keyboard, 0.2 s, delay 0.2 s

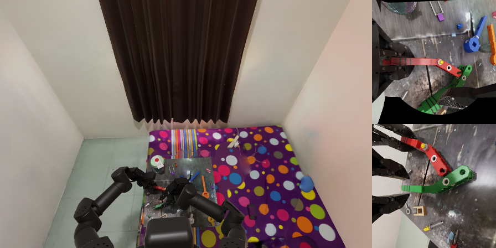R -119 1262 403, -48 86 -14, 33 3 -94, 35. L -186 1308 518, 50 86 -7, -14 0 -99, 16. Camera 1335, 2 76 65, 100 -2 0

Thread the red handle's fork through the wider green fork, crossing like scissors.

L> x16
